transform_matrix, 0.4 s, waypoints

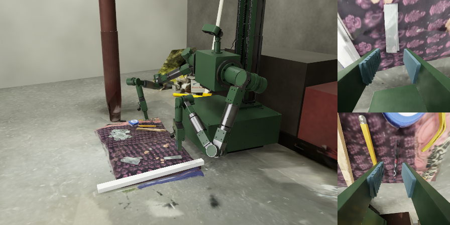R 342 -413 61, -20 3 -98, -16 -99 0, 32. L 307 158 73, -3 -4 -100, -20 -98 4, 40. Camera 900 1614 861, -32 -88 -34, -94 34 0
right matrix: 0.967 -0.158 -0.199 0.342 -0.155 -0.987 0.027 -0.413 -0.201 0.005 -0.980 0.061; gripper: 0.032
left matrix: 0.979 -0.202 -0.031 0.307 -0.203 -0.979 -0.036 0.158 -0.023 0.041 -0.999 0.073; gripper: 0.040

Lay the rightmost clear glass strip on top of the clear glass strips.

done
